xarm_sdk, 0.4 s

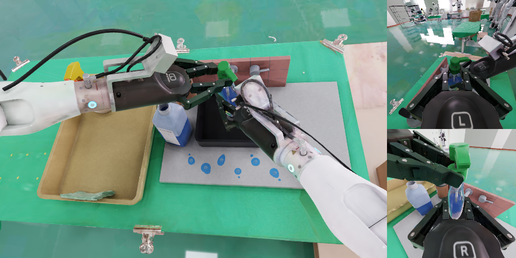R 510 65 158, 76 57 -33, 60 -80 1, 35. L 496 60 237, 42 -84 -36, -90 -42 -7, 32. Camera 142 -2 700, 43 22 -88, 11 -98 -19
right.set_servo_cartesian([510.0, 65.1, 157.6, 177.7, -70.9, 39.2])
right.set_gripper_position(313)
left.set_servo_cartesian([496.1, 59.8, 237.1, -168.4, -68.5, -76.0])
left.set_gripper_position(281)

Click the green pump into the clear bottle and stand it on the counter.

right.set_servo_cartesian([509.9, 65.3, 158.1, 177.7, -70.9, 39.1])
right.set_gripper_position(0)
left.set_servo_cartesian([497.6, 60.9, 223.6, -168.8, -68.3, -75.4])
left.set_gripper_position(1)
